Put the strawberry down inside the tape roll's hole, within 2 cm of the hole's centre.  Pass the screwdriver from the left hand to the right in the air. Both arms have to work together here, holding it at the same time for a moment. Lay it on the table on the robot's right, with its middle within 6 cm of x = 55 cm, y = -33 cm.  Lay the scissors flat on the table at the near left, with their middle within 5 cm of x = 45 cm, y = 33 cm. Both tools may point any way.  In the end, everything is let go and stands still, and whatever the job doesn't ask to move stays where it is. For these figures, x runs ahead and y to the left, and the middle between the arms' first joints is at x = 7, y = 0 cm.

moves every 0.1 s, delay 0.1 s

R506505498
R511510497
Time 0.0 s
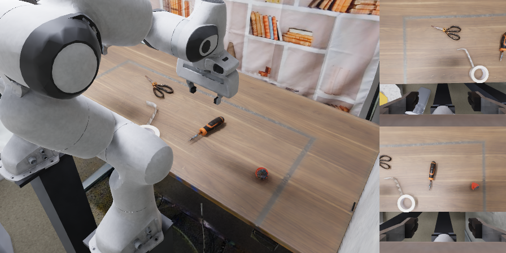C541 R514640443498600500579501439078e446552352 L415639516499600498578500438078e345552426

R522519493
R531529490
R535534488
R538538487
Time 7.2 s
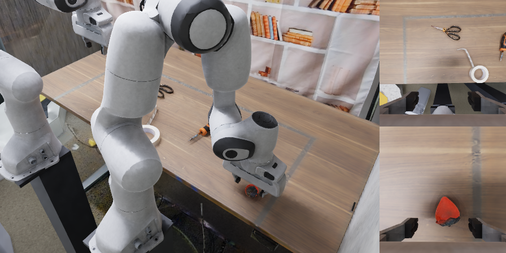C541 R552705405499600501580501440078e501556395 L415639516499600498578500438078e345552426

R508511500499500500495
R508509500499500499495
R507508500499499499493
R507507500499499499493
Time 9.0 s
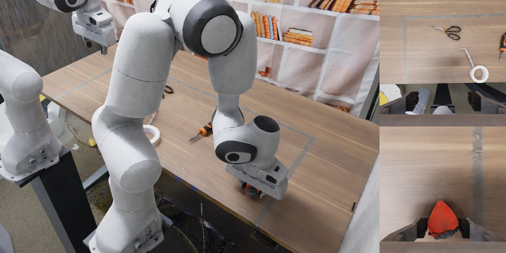C541 R554708405500600500580500440048e505559397 L415639516499600498578500438078e345552426

R498498500
R498498500500500500495
R497499500500500500495
R497500499500500500494
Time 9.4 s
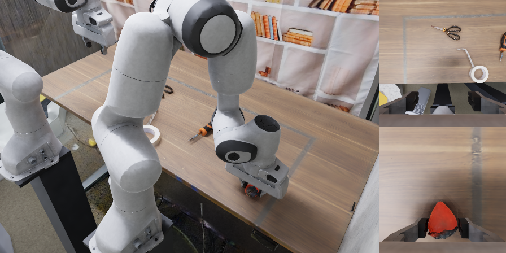C541 R554707406500600500580500440043e505558397 L415639516499600498578500438078e345552426

R497500499
R498500500
hold
hold
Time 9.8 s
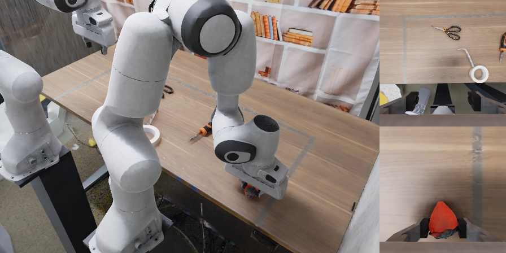C541 R554707405500600500580500440040e505558397 L415639516499600498578500438078e345552426

hold
R500500501500500500495
R500500501500500500495
R500500501500500500493
R500500500500500500495
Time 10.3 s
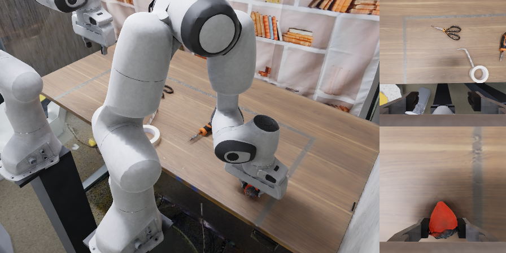C541 R554707405500600500580500440038e504558397 L415639516499600498578500438078e345552426

R500500500500500500495
R500500500500500500495
R500500500500500500506
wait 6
R500495500
R500490500
R500477500
R499465499
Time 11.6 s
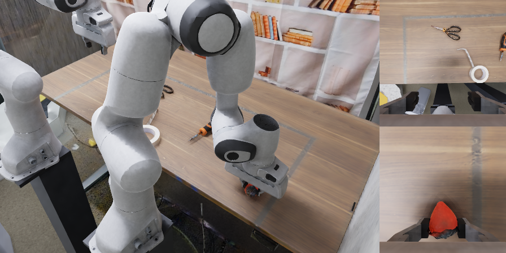C541 R554705406501600500581499441038e502556396 L415639516499600498578500438078e345552426

R498456499
R497450500
R495457500
R494466499
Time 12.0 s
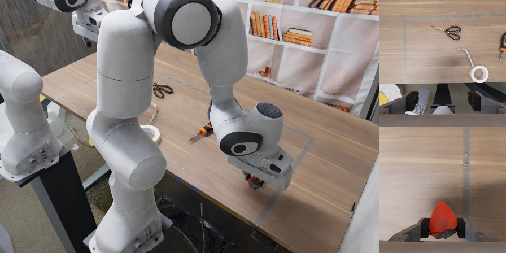C541 R555695406501600499581498441038e493552392 L415639516499600498578500438078e345552426

R494480498
R494490497
R496497497
R497500497
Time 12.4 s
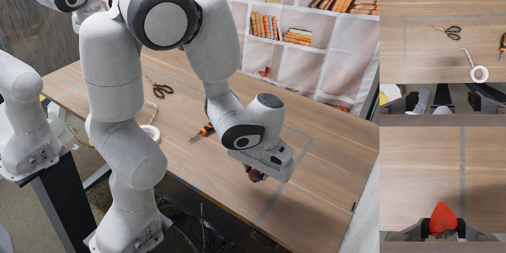C541 R554688406502600501581499441038e486548385 L415639516499600498578500438078e345552426

R498501498
R499500498
hold
hold
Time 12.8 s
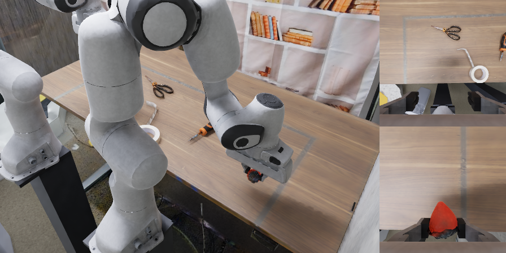C541 R553689406500600500580500440038e486548385 L415639516499600498578500438078e345552426

R502499500
R502499500
R503499501
R503499501
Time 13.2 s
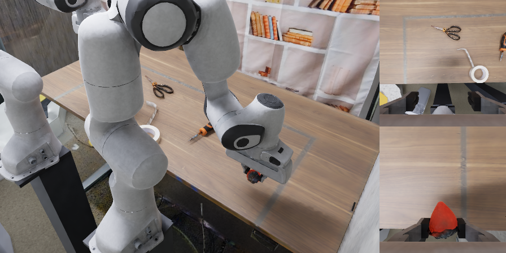C541 R553689405500600500580500440038e486548385 L415639516499600498578500438078e345552426

R502500501
hold
hold
hold
